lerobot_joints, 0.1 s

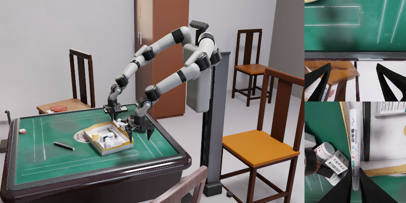R joints -63 8 -76 -55 1 32 -61, 530 -43 75, -1 2 -100, 100 9 0, 14. L joints -66 50 -76 -68 1 7 -61, 484 355 122, 2 1 -100, -100 0 -2, 88. Camera 890 1712 840, -31 -89 -34, -94 33 0
{"right_j1.pos": -62.9, "right_j2.pos": 8.4, "right_j3.pos": -75.8, "right_j4.pos": -55.5, "right_j5.pos": 1.1, "right_j6.pos": 32.3, "right_j7.pos": -60.6, "right_grip.pos": 15, "left_j1.pos": -66.1, "left_j2.pos": 49.7, "left_j3.pos": -76.5, "left_j4.pos": -68.2, "left_j5.pos": 0.9, "left_j6.pos": 7.3, "left_j7.pos": -60.7, "left_grip.pos": 98}

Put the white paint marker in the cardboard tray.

{"right_j1.pos": -63.3, "right_j2.pos": 7.0, "right_j3.pos": -75.7, "right_j4.pos": -53.9, "right_j5.pos": -0.7, "right_j6.pos": 30.1, "right_j7.pos": -61.7, "right_grip.pos": 0, "left_j1.pos": -66.4, "left_j2.pos": 50.9, "left_j3.pos": -76.3, "left_j4.pos": -68.0, "left_j5.pos": 1.1, "left_j6.pos": 6.2, "left_j7.pos": -61.5, "left_grip.pos": 100}
